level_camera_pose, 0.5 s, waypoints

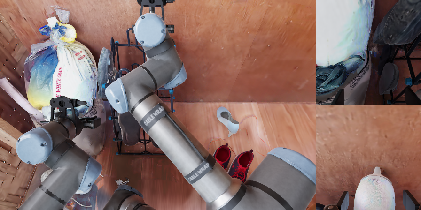R -14 466 668, 2 56 83, 100 -1 -2, 79. L -273 653 387, 1 73 68, 100 0 -2, 88. Camera 1065, 0 83 56, 100 0 0
R497616417502556583600499498079 L432663347501573568600500498088

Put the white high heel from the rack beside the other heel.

R497620422501556583600500498080
